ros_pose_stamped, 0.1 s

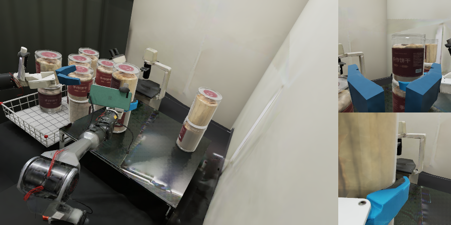R 436 -119 327, 92 39 -7, 39 -92 0, 108. L 313 36 416, 75 -61 25, -63 -78 0, 120. Camera -252 -529 800, 84 21 -51, 39 -87 29
right_pose: {position: {x: 0.4361, y: -0.1187, z: 0.3272}, orientation: {x: -0.716, y: -0.146, z: -0.669, w: 0.137}}
right_gripper: {position: 0.1076}
left_pose: {position: {x: 0.3134, y: 0.0362, z: 0.4160}, orientation: {x: 0.577, y: -0.203, z: 0.745, w: 0.265}}
left_gripper: {position: 0.1198}

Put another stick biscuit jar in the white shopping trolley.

right_pose: {position: {x: 0.4099, y: -0.0764, z: 0.3378}, orientation: {x: -0.700, y: -0.172, z: -0.669, w: 0.180}}
right_gripper: {position: 0.0847}
left_pose: {position: {x: 0.3151, y: 0.0299, z: 0.4215}, orientation: {x: 0.556, y: -0.200, z: 0.759, w: 0.272}}
left_gripper: {position: 0.1202}
